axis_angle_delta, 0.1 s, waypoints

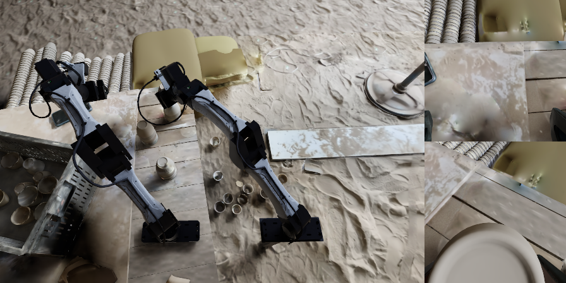R 501 238 137, 53 50 -68, 66 -75 -4, 68. L 469 496 196, 65 -1 -76, 10 -99 10, 93. Camera -115 50 892, 47 1 -88, -1 -100 -2

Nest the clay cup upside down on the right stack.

right position: -0.6 -0.3 -1.4; rotation: -0.97 0.22 0.05 3.4; gripper: 6.6
left position: -0.8 1.2 1.8; rotation: 0.97 -0.23 -0.03 5.8; gripper: 9.4
